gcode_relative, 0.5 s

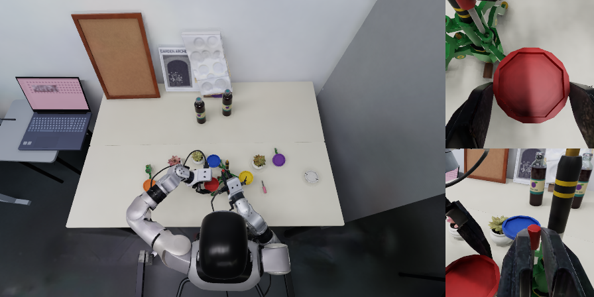R 314 13 153, 88 47 -8, 47 -88 2, 10. L 278 71 106, -2 -69 -72, -100 1 1, 61. Camera -9 14 1030, 44 1 -90, 3 -100 1

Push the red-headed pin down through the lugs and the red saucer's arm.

T1 G91 G1 X0.3 Y0.4 Z-6.1 A0.0 B0.0 C0.0 S0.0
T2 G91 G1 X0.0 Y0.0 Z0.0 A0.1 B0.0 C0.1 S20.9
